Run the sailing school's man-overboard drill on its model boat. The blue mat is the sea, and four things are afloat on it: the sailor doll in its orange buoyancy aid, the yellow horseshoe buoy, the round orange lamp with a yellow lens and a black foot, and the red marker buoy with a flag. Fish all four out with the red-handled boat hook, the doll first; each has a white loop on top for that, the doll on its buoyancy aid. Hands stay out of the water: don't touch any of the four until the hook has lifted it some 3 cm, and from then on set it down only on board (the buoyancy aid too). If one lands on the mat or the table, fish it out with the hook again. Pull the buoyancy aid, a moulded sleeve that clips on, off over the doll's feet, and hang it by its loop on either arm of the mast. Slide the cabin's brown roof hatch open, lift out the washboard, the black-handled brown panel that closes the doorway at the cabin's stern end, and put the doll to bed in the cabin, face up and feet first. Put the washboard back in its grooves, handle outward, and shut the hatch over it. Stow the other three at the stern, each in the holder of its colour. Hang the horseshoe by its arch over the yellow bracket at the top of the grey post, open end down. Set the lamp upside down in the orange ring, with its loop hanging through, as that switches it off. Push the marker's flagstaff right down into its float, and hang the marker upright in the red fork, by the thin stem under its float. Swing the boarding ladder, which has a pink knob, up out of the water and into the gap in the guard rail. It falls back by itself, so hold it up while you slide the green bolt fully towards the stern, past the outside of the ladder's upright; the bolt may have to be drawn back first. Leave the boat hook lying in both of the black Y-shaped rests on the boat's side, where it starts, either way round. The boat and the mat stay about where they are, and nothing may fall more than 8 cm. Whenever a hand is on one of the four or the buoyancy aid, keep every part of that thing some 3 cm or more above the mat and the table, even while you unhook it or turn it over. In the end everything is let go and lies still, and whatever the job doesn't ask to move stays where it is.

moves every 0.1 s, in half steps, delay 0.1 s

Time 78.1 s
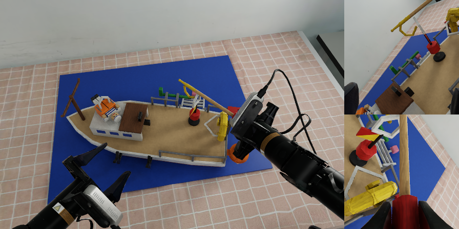C558 R543636332474556579551438560021 L465633302555522581559558444077

R484486519
R490478512
R490460510
R490448508
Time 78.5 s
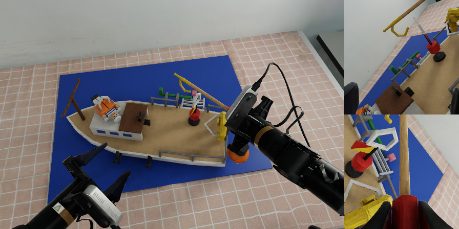C558 R540633335473554580551438559021 L465633302555522581559558444077

R477456502496494501490
R464470495494488501490
R438508482493474503490
R418538472493464507490
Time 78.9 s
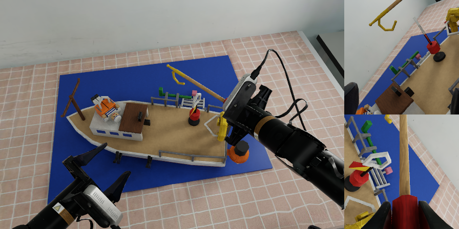C558 R535626335467554577548439563021 L465633302555522581559558444077

R399564464496456509490
R388578458498454512490
R385584453500456512490
R387582454502458513490
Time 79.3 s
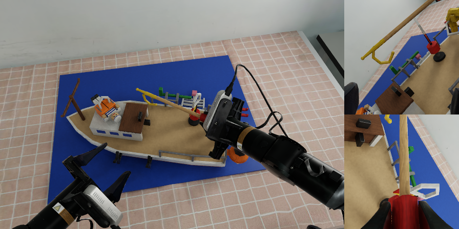C558 R516640328444553564531442575021 L465633302555522581559558444077

R387580452504462513490
R389580452506464513490
R398572456508472512490
R411566463508480512490
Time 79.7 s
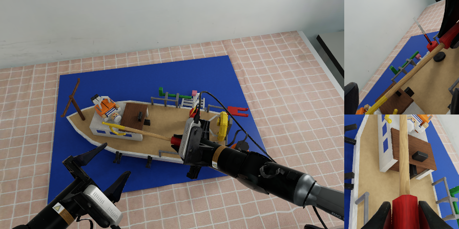C558 R500653321430549552518441579021 L465633302555522581559558444077

R435548475506488509490
R454534483505492505490
R475518491
R490510498
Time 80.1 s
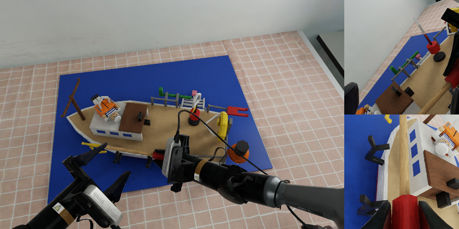C558 R491660316425545548514439578021 L465633302555522581559558444077

R498504502
R500504502
R500504502
R499504504
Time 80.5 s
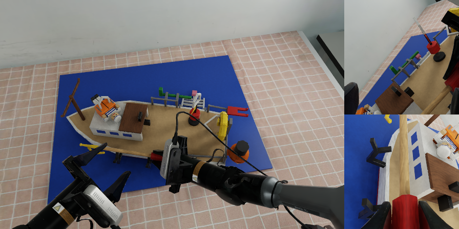C558 R490660316424544548514439578021 L465633302555522581559558444077

R500504502
hold
hold
hold
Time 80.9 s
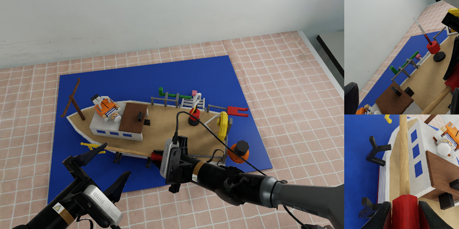C558 R491660317425545549515440578021 L465633302555522581559558444077

hold
R500506500
R500510502
R500522502498498498490
R502534500496498497490
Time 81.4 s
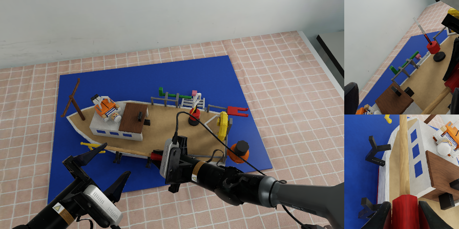C558 R490661317425544549515440578021 L465633302555522581559558444077

R502542498495496495490
R502542500495498495490
R502532500
R502526500
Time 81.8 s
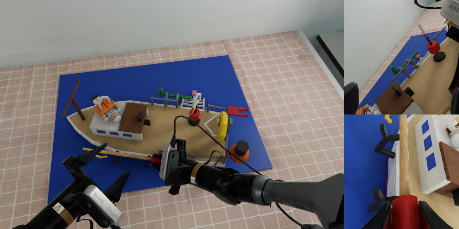C558 R490668317426548547512441580021 L465633302555522581559558444077

R502522500498498498490
R502520500
R502516500
R502516500
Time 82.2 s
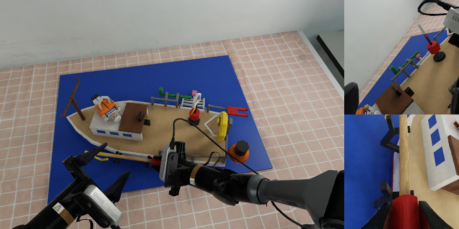C558 R490671317426548546511441580021 L465633302555522581559558444077

R502518500
R504514501
R504510501
R504508501
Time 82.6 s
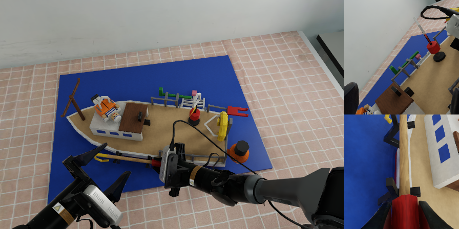C558 R490673317426548546511441580021 L465633302555522581559558444077

R504506501
R504506501
R502504498
R502504498
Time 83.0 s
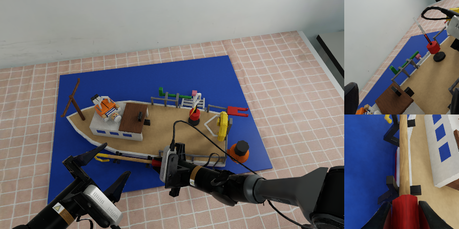C558 R490673317426548546511441580021 L465633302555522581559558444077

R502502498
R502502498
hold
hold
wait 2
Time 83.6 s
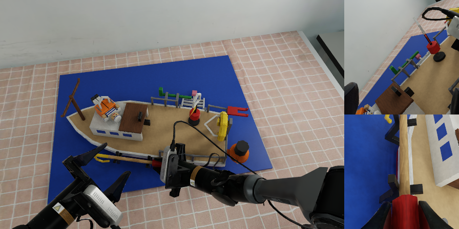C558 R490673317426549546511442580021 L465633302555522581559558444077

hold
R500500500500502500516
R500500500500502500516
R500500500500500498513
hold
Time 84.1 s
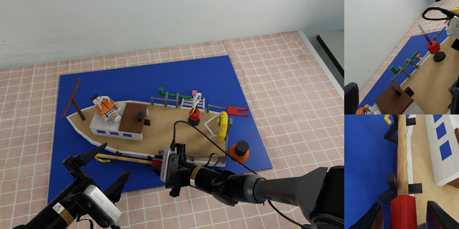C558 R491674317426549546512442580035 L465633302555522581559558444077

hold
hold
R499494494
R500486490
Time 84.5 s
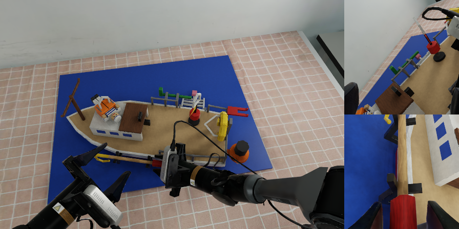C558 R491673317426549546511441580035 L465633302555522581559558444077

R501468482498502500500
R502452478
R517434495495512503500
R530420514491518502500
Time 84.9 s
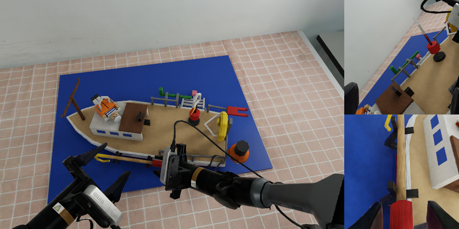C558 R491667314427549547512442580035 L465633302555522581559558444077

R554410547485530505509
R572408573477536506509
R590416593468540508511
R599424599462542509507
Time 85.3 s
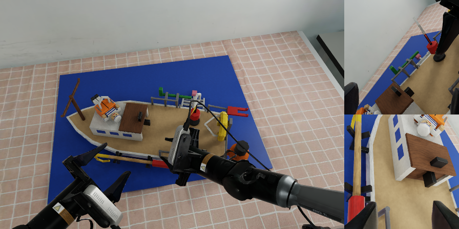C558 R502652324435552555530450582047 L465633302555522581559558444077

R607442600453538513508
R609452600448532518505
R597468588448522525500
R583482579450514529500
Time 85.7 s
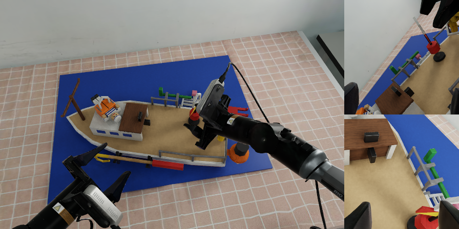C558 R520642341442560555552476582054 L465633302555522581559558444077

R558500556461506525500
R538506538469500523500
R517504516483498513500
R503502505491496506500
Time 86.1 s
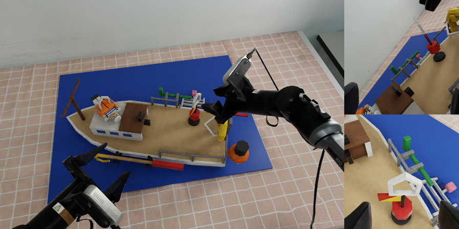C558 R528643349437562546558498582054 L465633302555522581559558444077

hold
hold
hold
hold
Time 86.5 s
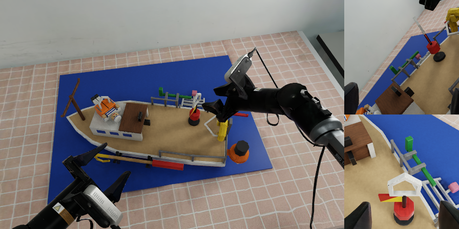C558 R528642350436562545557499582054 L465633302555522581559558444077

hold
hold
hold
hold
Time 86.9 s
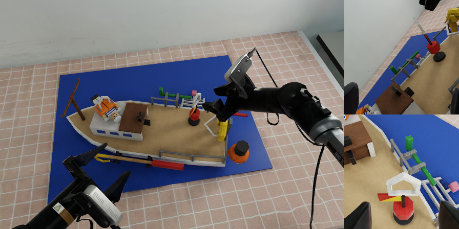C558 R528643350436562545557499582054 L465633302555522581559558444077

hold
R495504503
R491508506
R477518514
R468524518
R474518517
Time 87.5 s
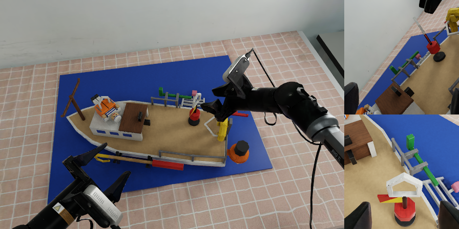C558 R526646351435563543556501583054 L465633302555522581559558444077

R478516518
R480514519
R480514519
R485510513
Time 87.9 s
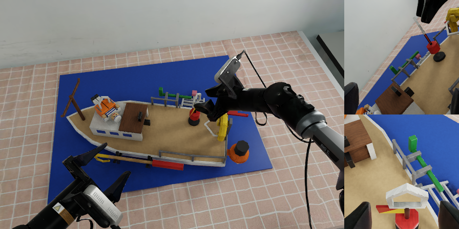C558 R522649353435563543556501583054 L465633302555522581559558444077

R488508512
R490508512
R487508514
R488508512
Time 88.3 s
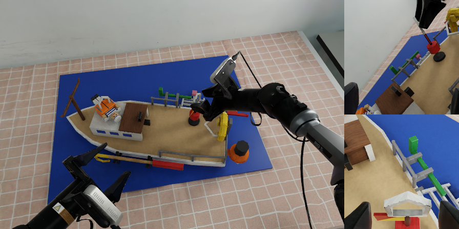C558 R521651354435563543556501583054 L465633302555522581559558444077

R488506512
R490506512
R494502509
R497500506
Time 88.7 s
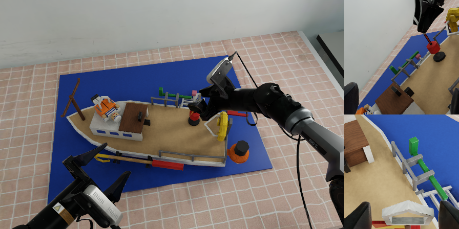C558 R519652355435563543556501583054 L465633302555522581559558444077

R497498504
R499498504
R499498504504502501460
R499498504502500500460
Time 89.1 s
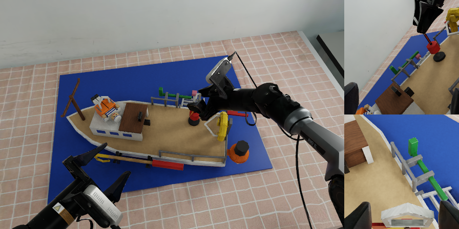C558 R519652356435562544556500583039 L465633302555522581559558444077

R500500502502500500460
R500502500500500500464
R500500500500500500464
R500500498500500500464
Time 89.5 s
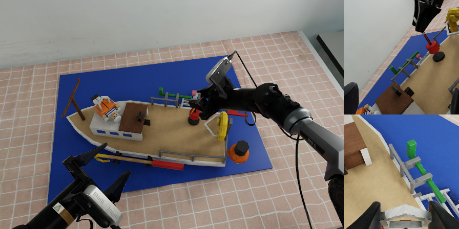C558 R519652356435562544556500583037 L465633302555522581559558444077

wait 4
R500492498
R500482498
R502460500
R504438501
R524418511504506501490
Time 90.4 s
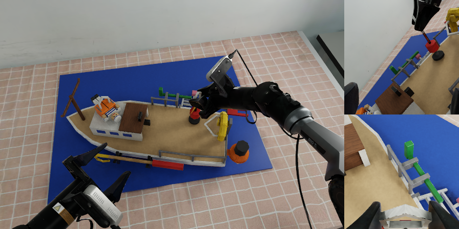C558 R519648357436562545557499582037 L465633302555522581559558444077

R542412516506510503490
R583418534508522502490
R613422548512530502490
R638434547510536502490
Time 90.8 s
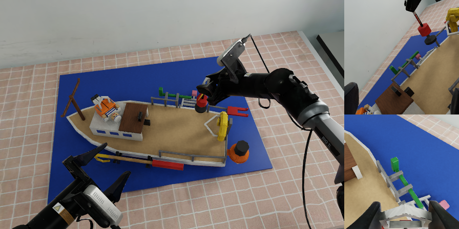C558 R532635363441559556567497574037 L465633302555522581559558444077

R651444541510540502490
R652466513504540501490
R651486488498542500490
R628514457490536500490
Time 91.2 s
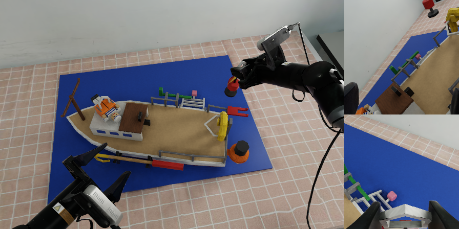C558 R553629366454556569581496558037 L465633302555522581559558444077

R607536439486530499490
R569540438486520499490
R543534447488512500490
R521518467492506500490
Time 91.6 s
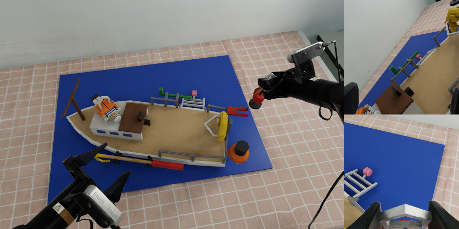C558 R567635356464561570589499546037 L465633302555522581559558444077

R510506481
R504500491
R503500493
R503500494
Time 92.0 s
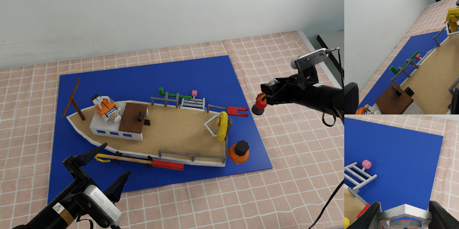C558 R568635355464561570589500545037 L465633302555522581559558444077

R503500494
R503500494
hold
hold
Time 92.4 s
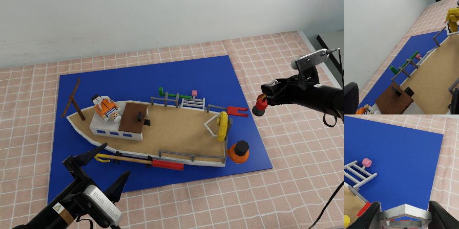C558 R568635354464562570589500545037 L465633302555522581559558444077

hold
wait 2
R502516502
R502534502
R504546503
